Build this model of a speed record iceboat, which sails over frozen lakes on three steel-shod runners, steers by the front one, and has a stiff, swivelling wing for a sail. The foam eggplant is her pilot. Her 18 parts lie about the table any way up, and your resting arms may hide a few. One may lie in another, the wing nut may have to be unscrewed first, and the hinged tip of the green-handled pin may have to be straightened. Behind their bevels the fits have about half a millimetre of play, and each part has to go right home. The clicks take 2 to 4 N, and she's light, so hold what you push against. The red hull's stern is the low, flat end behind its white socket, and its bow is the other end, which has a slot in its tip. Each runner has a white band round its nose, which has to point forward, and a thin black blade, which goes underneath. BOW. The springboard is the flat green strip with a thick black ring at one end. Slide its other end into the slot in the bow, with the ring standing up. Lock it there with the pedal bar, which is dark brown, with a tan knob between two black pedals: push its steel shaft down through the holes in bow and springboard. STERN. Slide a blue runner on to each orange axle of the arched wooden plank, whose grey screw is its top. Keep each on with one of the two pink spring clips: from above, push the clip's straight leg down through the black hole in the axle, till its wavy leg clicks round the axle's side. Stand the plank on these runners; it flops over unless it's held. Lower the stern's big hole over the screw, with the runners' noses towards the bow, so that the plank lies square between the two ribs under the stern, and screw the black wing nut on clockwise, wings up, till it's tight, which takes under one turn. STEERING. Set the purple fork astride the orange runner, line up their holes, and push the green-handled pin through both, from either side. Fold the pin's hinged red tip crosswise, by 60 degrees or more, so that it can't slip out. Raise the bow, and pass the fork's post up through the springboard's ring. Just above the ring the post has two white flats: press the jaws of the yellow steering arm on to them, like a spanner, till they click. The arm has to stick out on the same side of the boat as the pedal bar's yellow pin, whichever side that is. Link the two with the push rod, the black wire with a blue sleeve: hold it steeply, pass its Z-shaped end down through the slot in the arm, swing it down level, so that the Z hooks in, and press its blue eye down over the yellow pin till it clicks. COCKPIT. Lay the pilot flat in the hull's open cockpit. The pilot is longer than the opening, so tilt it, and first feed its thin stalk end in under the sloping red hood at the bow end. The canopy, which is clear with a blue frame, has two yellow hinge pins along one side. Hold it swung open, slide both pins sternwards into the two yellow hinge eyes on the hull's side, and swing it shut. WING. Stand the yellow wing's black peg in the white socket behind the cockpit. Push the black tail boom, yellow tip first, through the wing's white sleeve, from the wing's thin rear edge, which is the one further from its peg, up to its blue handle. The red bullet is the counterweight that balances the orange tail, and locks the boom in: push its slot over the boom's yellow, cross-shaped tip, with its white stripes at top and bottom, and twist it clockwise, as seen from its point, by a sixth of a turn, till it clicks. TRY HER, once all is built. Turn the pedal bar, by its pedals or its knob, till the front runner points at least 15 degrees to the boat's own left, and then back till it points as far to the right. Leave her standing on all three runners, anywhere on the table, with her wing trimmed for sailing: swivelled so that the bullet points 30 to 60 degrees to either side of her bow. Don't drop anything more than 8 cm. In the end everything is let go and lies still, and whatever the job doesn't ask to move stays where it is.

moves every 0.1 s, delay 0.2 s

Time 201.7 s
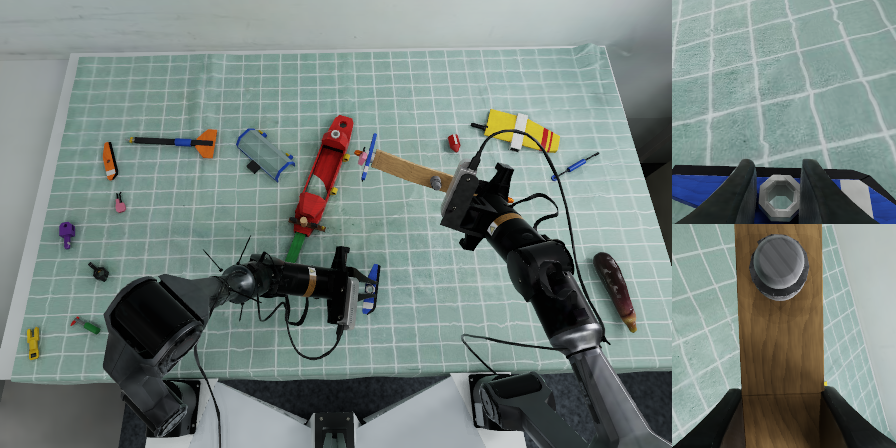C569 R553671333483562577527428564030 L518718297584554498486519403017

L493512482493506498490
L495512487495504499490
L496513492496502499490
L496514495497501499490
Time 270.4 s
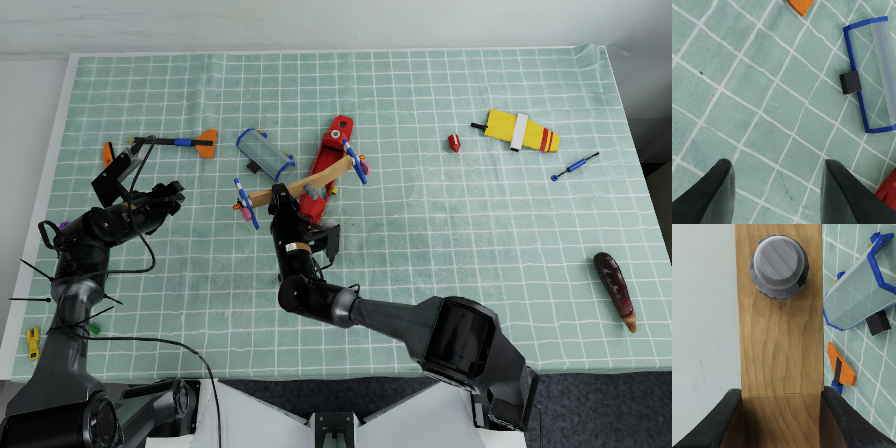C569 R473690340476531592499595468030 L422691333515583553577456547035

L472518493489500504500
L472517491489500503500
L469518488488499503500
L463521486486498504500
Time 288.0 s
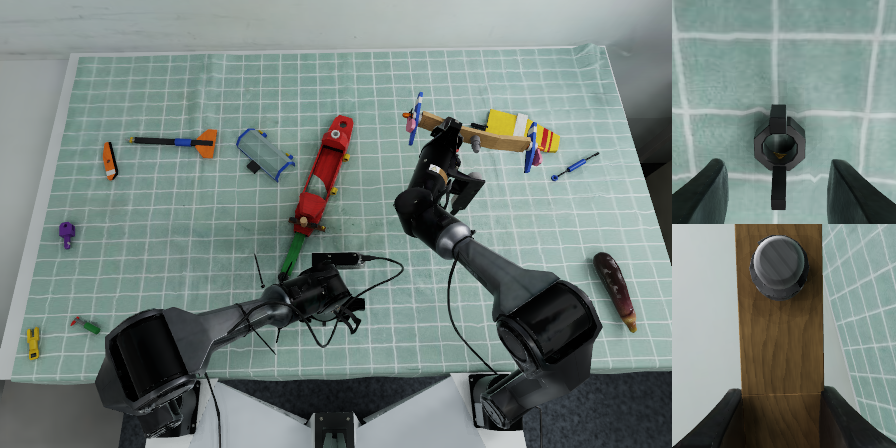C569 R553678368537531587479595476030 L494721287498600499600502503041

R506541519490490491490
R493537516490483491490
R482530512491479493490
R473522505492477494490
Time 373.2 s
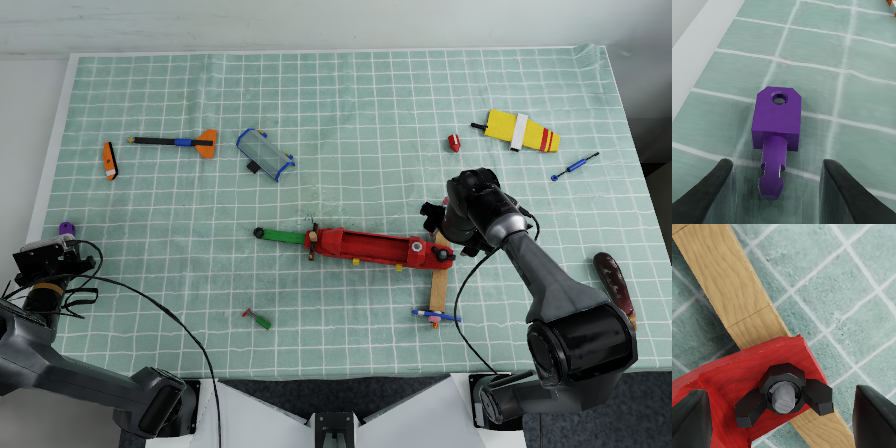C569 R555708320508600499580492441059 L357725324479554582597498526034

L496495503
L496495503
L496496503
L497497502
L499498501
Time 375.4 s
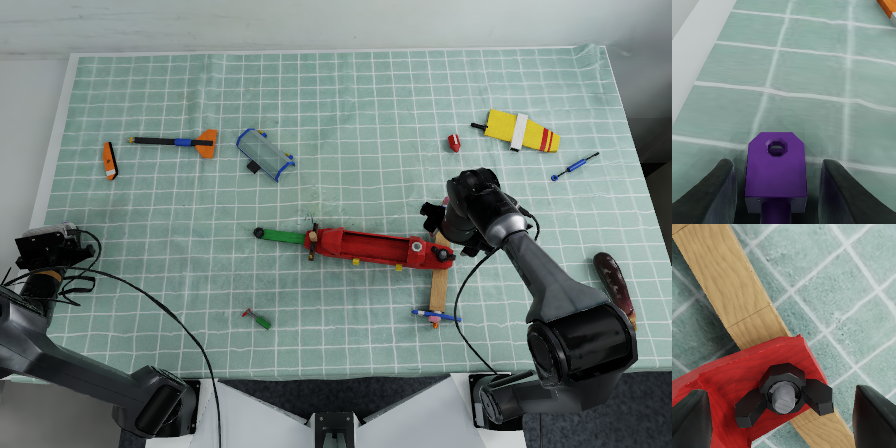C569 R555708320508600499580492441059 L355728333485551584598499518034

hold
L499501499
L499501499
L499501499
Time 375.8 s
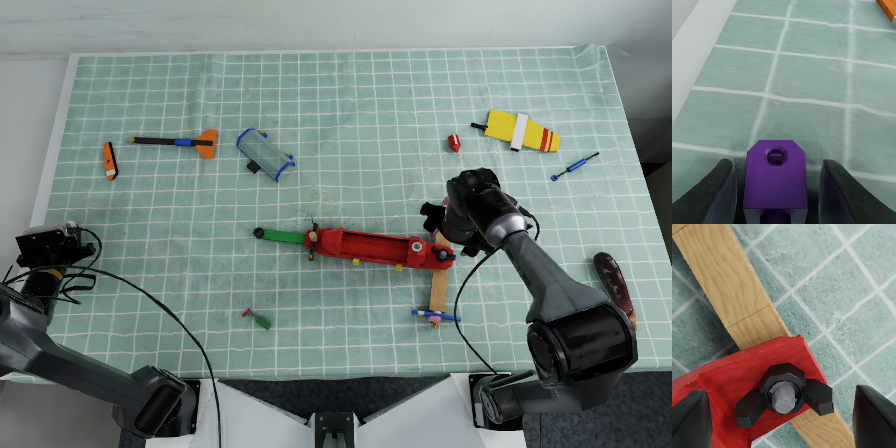C569 R555708320508600499580492441059 L354728334485551584598499518034

L499501499
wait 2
L500501499499500500477
L500501499500500500477
L500500500500501500488
L500500500500501500488
L500500500500500500488
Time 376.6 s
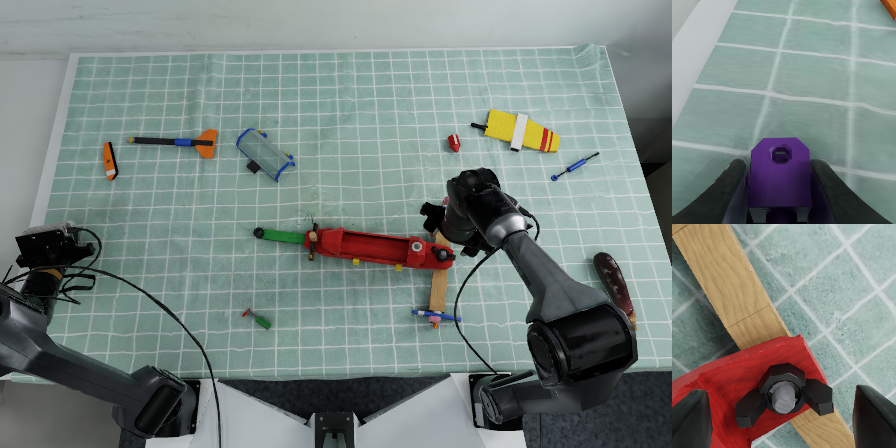C569 R555708320508600499580492441059 L354729334484552584598499519024

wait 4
L500497499
L501493500
L501490500
L501487500
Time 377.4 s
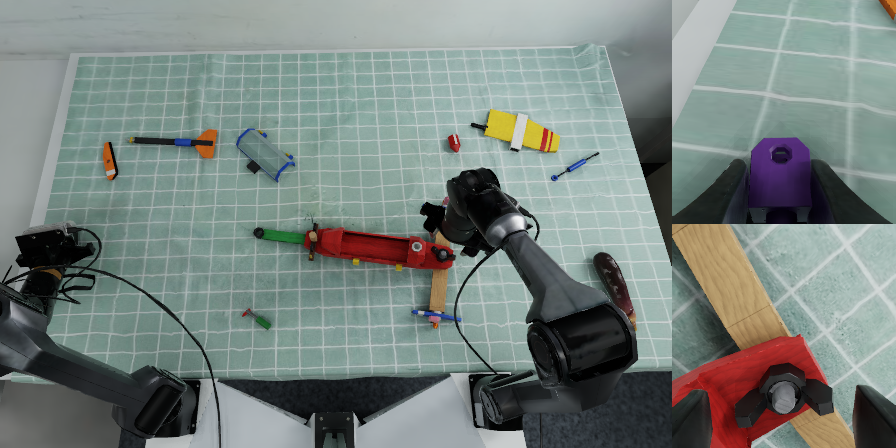C569 R555708320508600499580492441059 L354729334485552584598499519024

L501488500
L501491500
L500494500
L500495500
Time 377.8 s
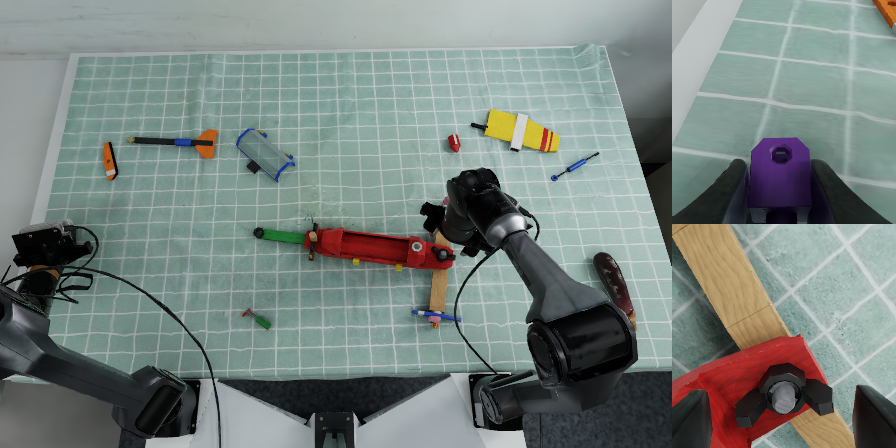C569 R555708320508600499580492441059 L354726334485552584598499519024

L500495500
L500496500
L500497500
hold
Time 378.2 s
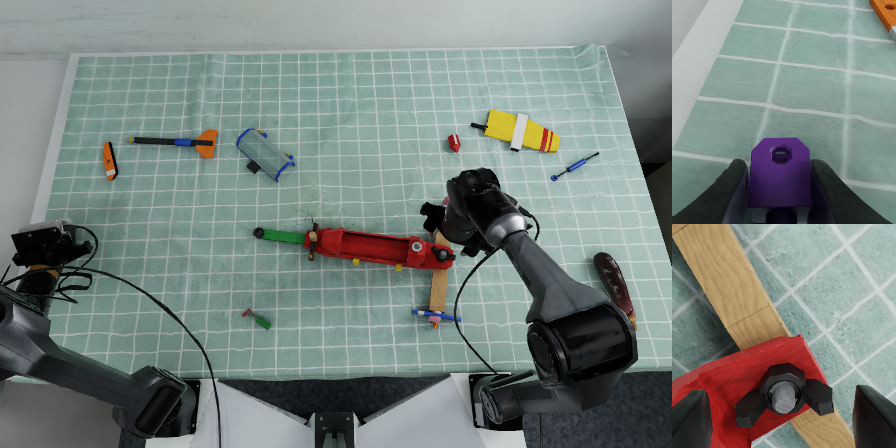C569 R555708320508600499580492441059 L354725334485552584598499518024

hold
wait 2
L508495505498503503490
L515490510497506506490
L524484516496510510490
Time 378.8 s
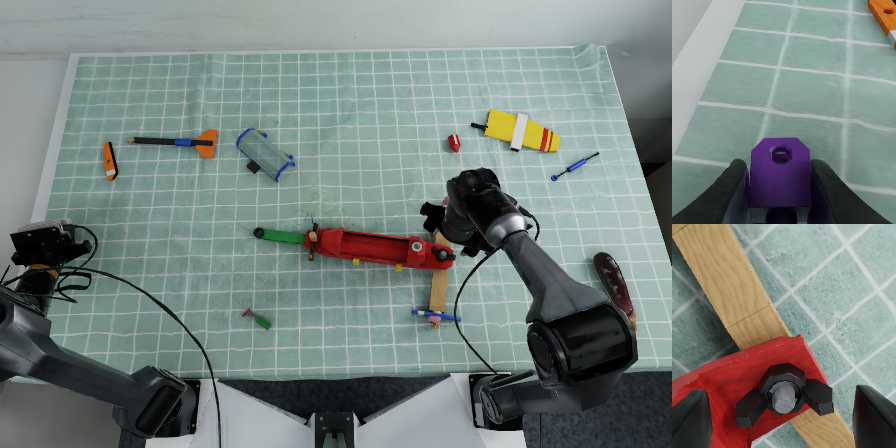C569 R555708320508600499580492441059 L354725334484552584598500518024

L532482519495513513490
L527487515495511511490
L528489514495511512490
L531489515495512514490
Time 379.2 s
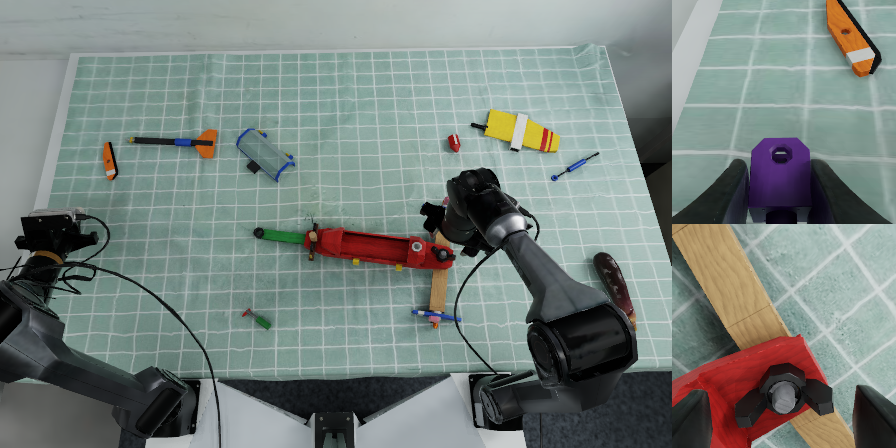C569 R555708320508600499580492441059 L361719339487553584599511508024

L525492512496510511490
L528491512496511513490
L531490513496512514490
L524493509496509511490
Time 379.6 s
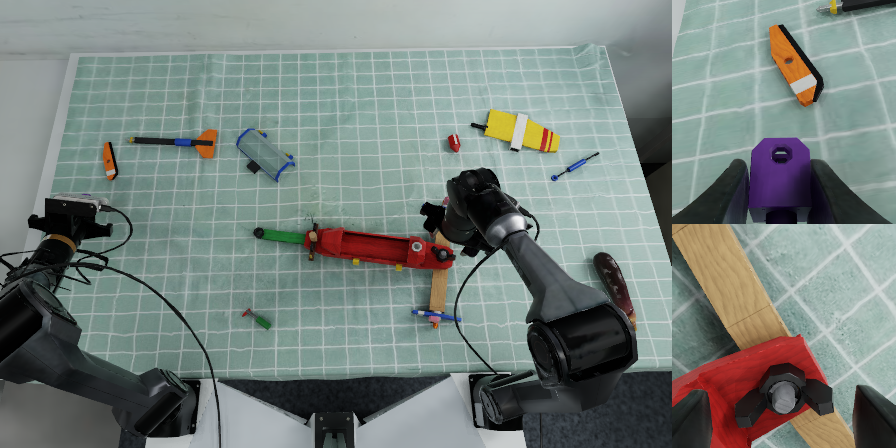C569 R555708320508600499580492441059 L370714345491556582596526494024

L527493510497510512490
L532492510496512514490
L525495507497509512490
L528495508497510512490
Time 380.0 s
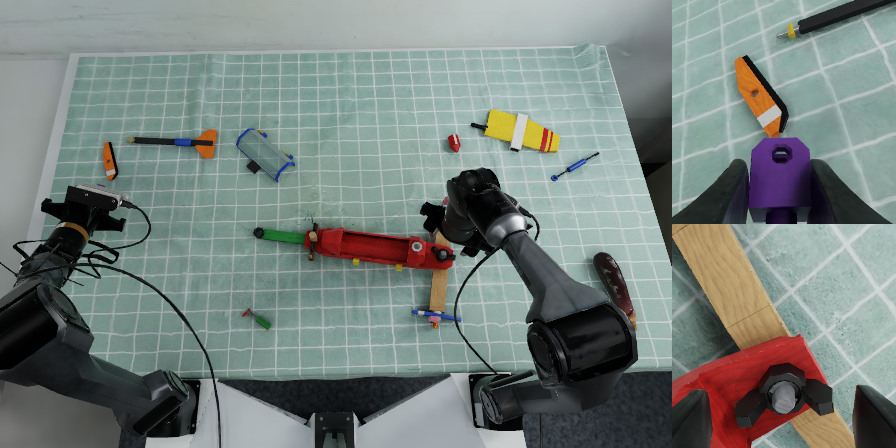C569 R555708320508600499580492441059 L379710349493558581590539480024

L532494508497512514490
L538493508497514517490
L542492508497515518490
L542493506497515518490
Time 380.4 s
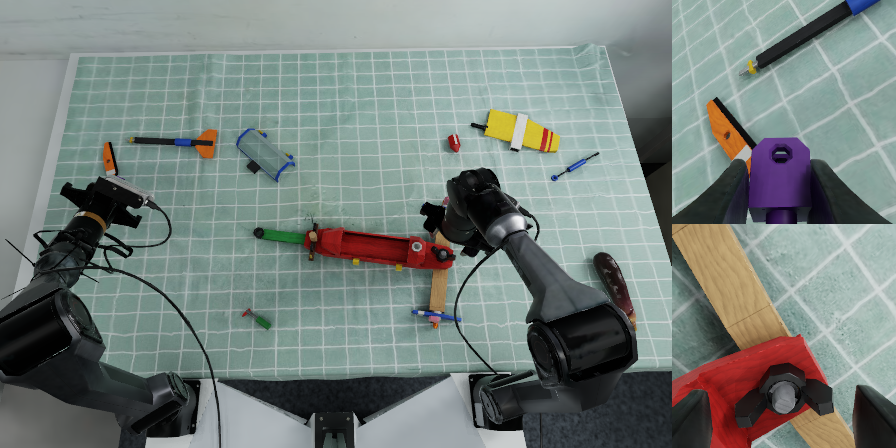C569 R555708320508600499580492441059 L390707352495559581578552466024

L542494504497515517490
L542496502497516517490
L542497500497516517490
L542498498498516517490
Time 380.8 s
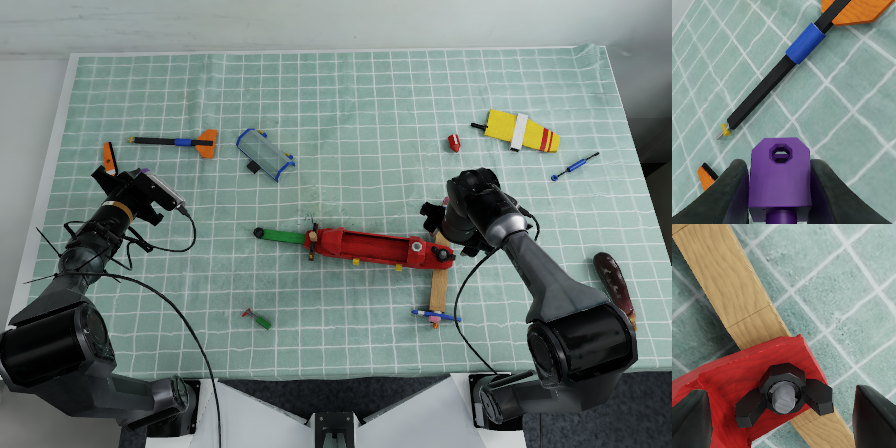C569 R555708320508600499580492441059 L404704355498560580558565452024

L542498497498516517490
L541499495498516517490
L541499493497516517490
L541501490497517516490
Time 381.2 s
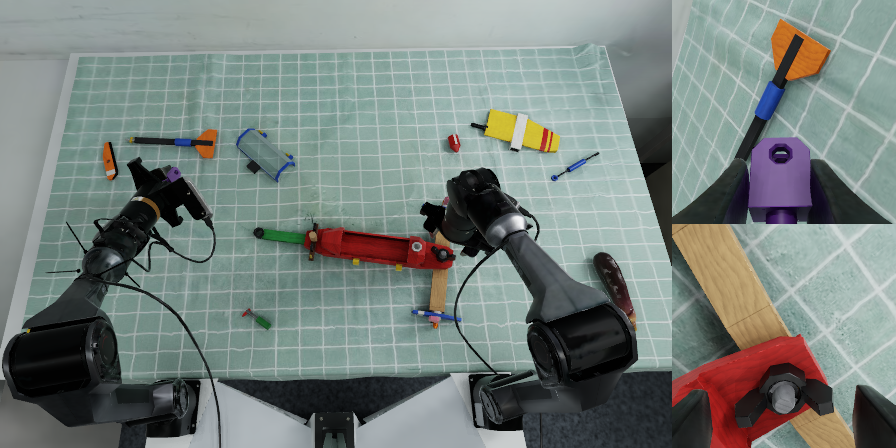C569 R555708320508600499580492441059 L417703355502562579537573442024

L541502489497517516490
L540502487498518517490
L539503485498518517490
L538504483498518517490
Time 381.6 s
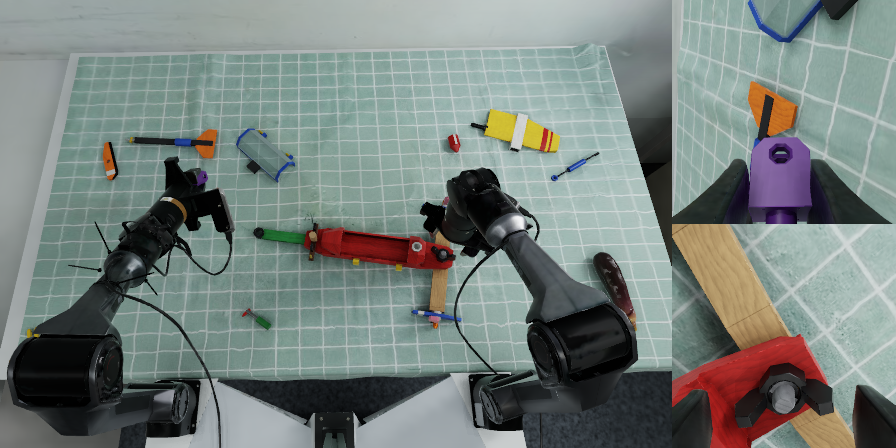C569 R555708320508600499580492441059 L431702352506564576512576436024

L537505482498519517490
L536505481498519517490
L535505480498519516490
L533506478498519516490
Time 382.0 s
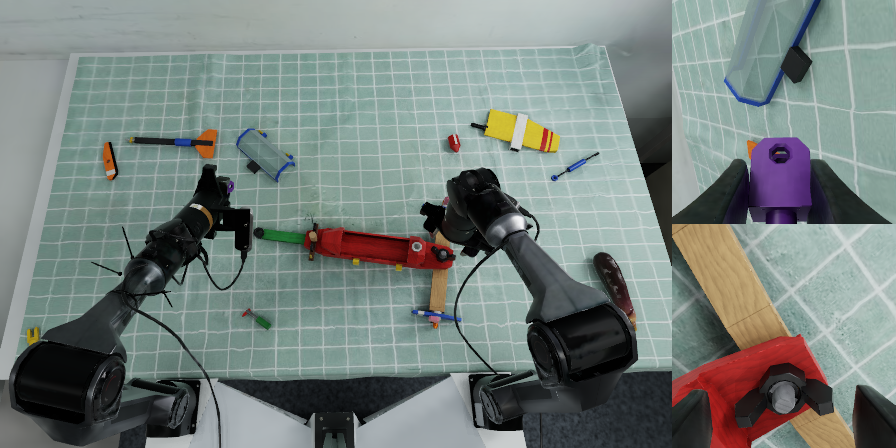C569 R555708320508600499580492441059 L447702347511567574480574436024

L532507476498519515490
L531508474498519515490
L530509474498519515490
L528509473498519515490
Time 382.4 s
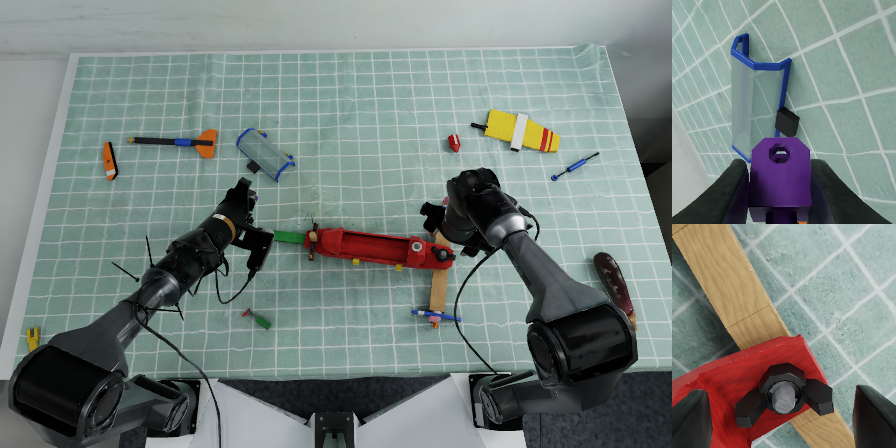C569 R555708320508600499580492441059 L458703340516570570454568443024

L527509472498519515490
L525510471498519515490
L524510470499519515490
L522511469499519515490
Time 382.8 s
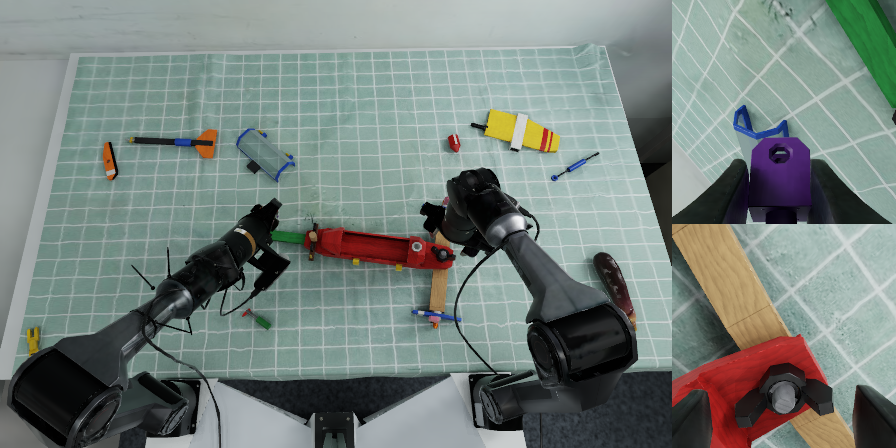C569 R555708320508600499580492441059 L469705332520573565432558455024

L521511469499520515490
L519511469499520515490
L517512468499520515490
L515512467499520515490
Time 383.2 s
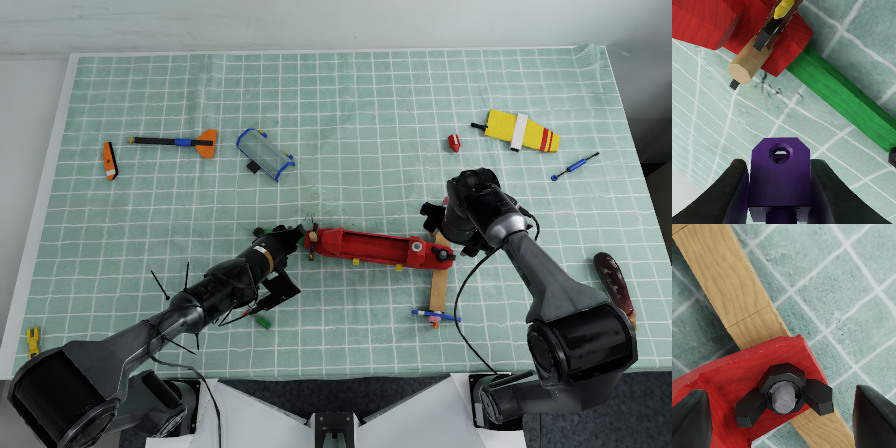C569 R555708320508600499580492441059 L477707322522577560416546473024

L514512467500520515490
L513513467500521514490
L511513467500521514490
L509513467500521514490
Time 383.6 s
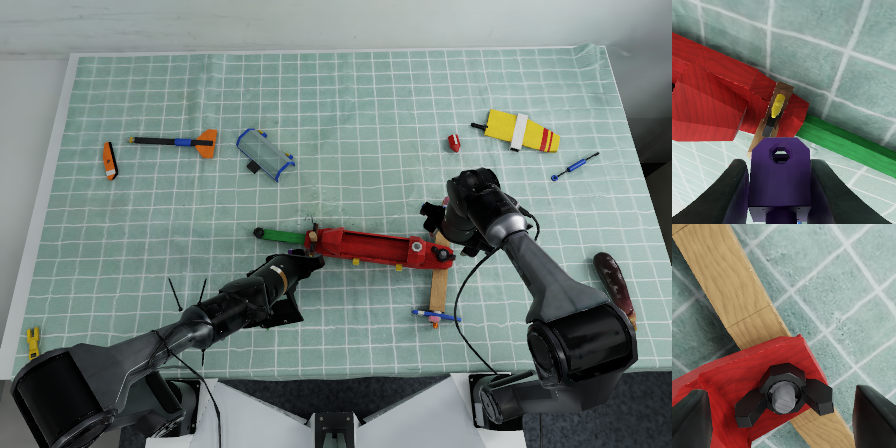C569 R555708320508600499580492441059 L483710312524580555406533493024

L508514467501520515490
L506515467501520515490
L504516467501520515490
L502517469502522515490
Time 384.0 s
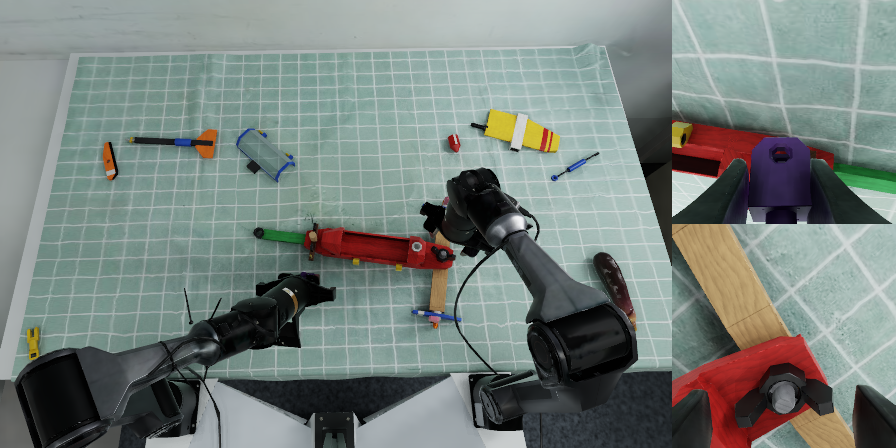C569 R555708320508600499580492441059 L488713301526583550404521516024

L501518470502521515490
L499515480501515512490
L498517483501513511490
L497518485501512510490
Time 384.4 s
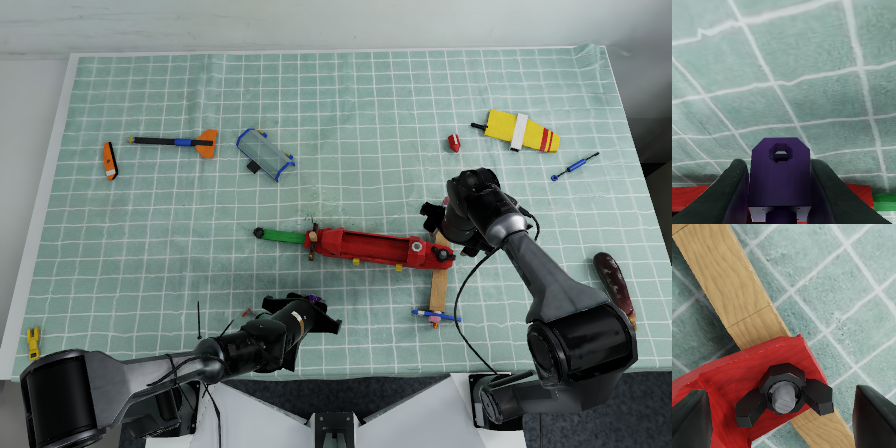C569 R555708320508600499580492441059 L491716291527585546408509537024

L496519484501511510490
L496519490501508508490
L496518494501505506490
L496518497501503504490
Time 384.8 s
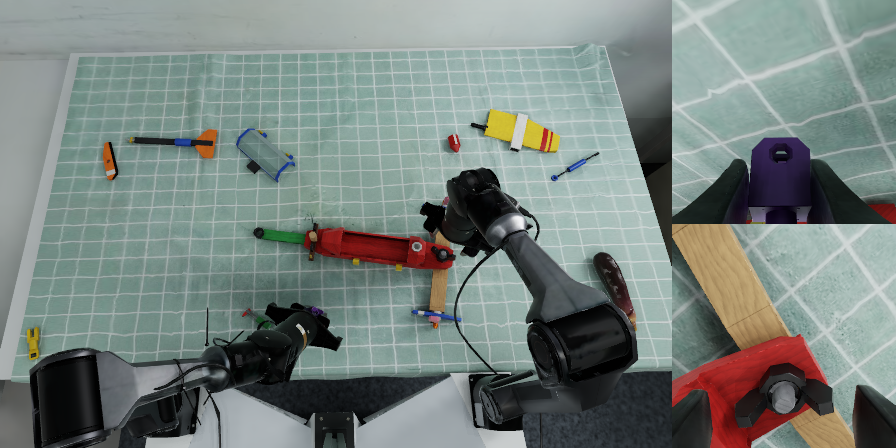C569 R555708320508600499580492441059 L491719287526586544412502547024

L498516497500502503490
L498515497500502503490
L498514497499502503490
L498515498499502503490
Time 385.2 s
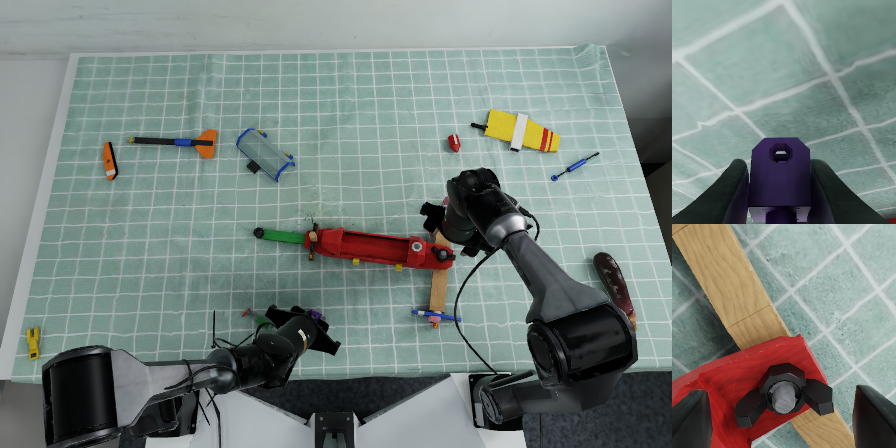C569 R555708320508600499580492441059 L490723287525586544412500548024

L498512498
L497510498
L496508499
L496507499
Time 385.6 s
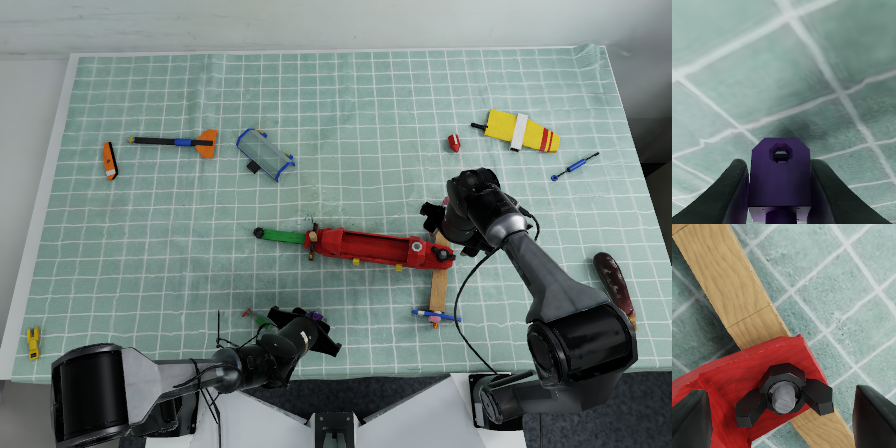C569 R555708320508600499580492441059 L491725287525586544413500549024

L496507499
L496507499
L497506499
L498504499
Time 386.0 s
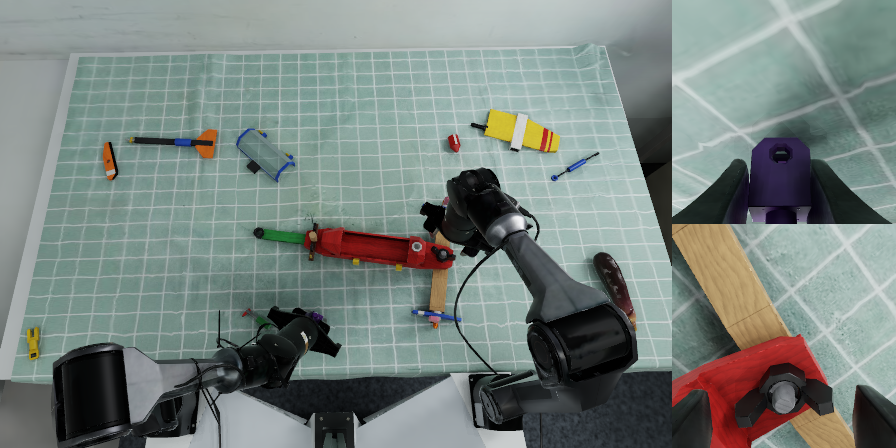C569 R555708320508600499580492441059 L490726286524587543413499549024

hold
hold
hold
hold
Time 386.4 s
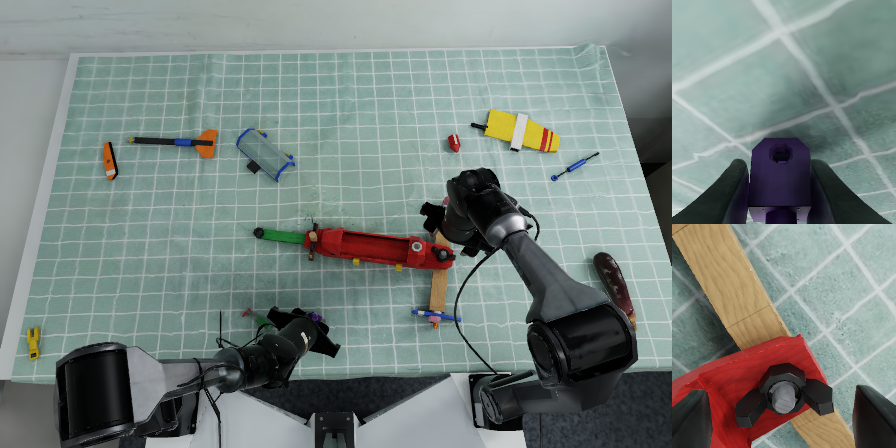C569 R555708320508600499580492441059 L490726286524587543413499550024

L499501500500500500517
L499501500500500500517
L499500500500499500511
L501498501
L502497501
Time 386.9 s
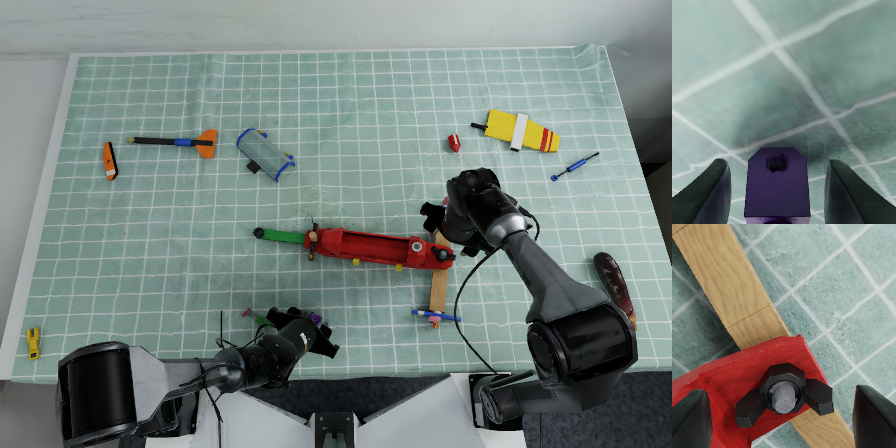C569 R555708320508600499580492441059 L489727286523587543414498550039

L502497500
L502498500
L502498500
L501498501
L501498501
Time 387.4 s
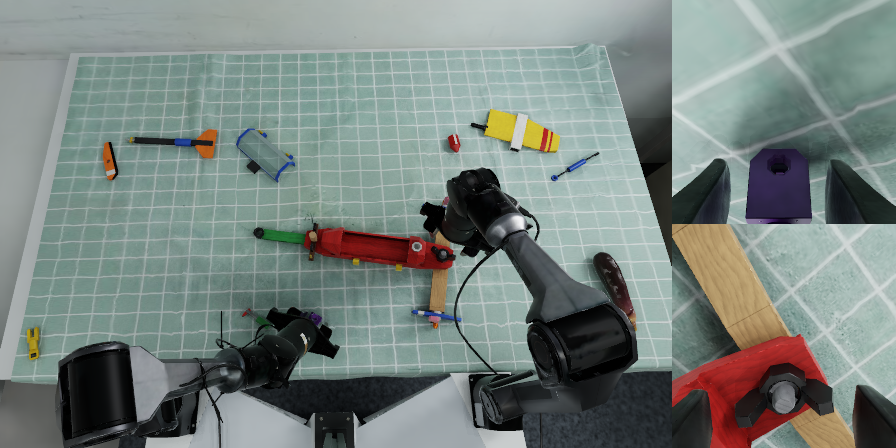C569 R555708320508600499580492441059 L489727286523587543413499550039

L501498501
L501498501
L501498501
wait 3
L499495498
L498490495
L495477491500499499500
L492466488500498498500
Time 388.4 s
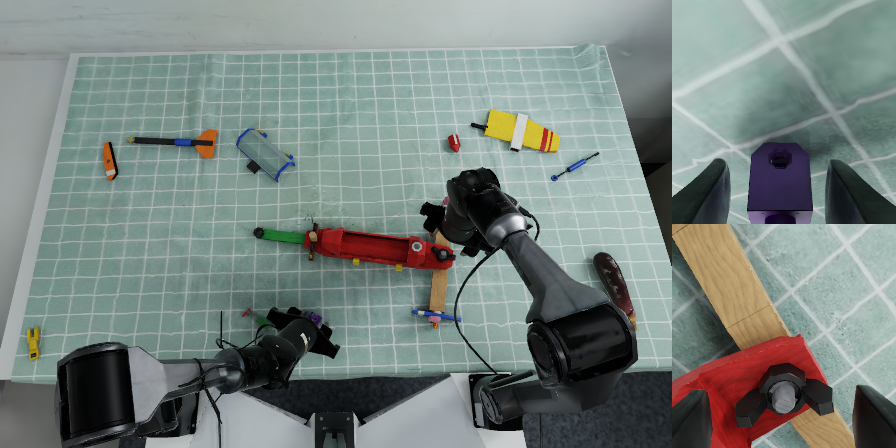C569 R555708320508600499580492441059 L490726286523587543413498550039

L489457492498492496500
L488453497497486494500
L488457504495481493500
L488462508494480492500
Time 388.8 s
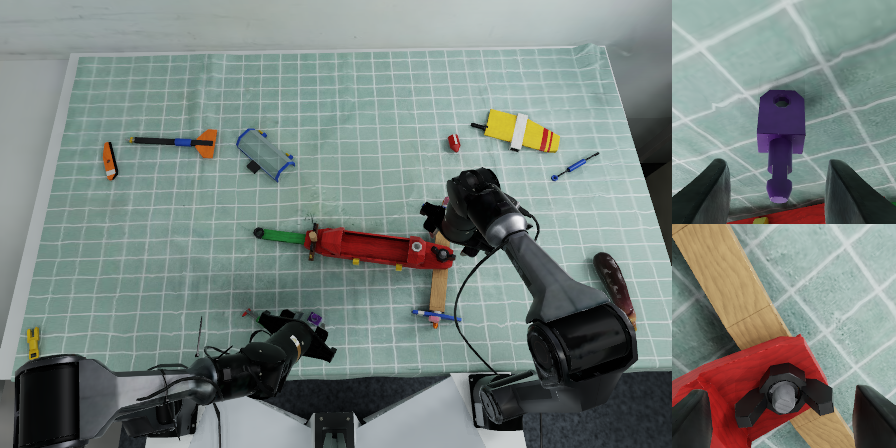C569 R555708320508600499580492441059 L488714284524586545411502545039

L488469511493479492500
L487472513493478491500
L488475515493478491500
L489477516493478491500
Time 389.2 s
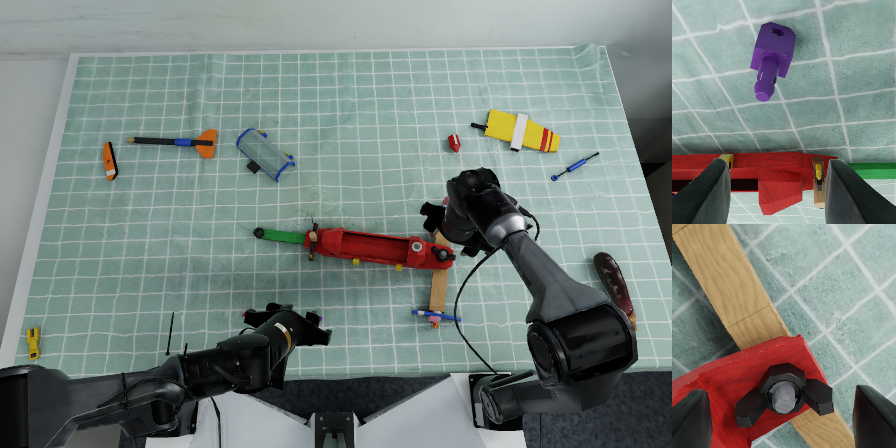C569 R555708320508600499580492441059 L484700287522586545403514520039

L489479517494478490500
L489480518494477490500
L489481519494477490500
L490481519494477489500
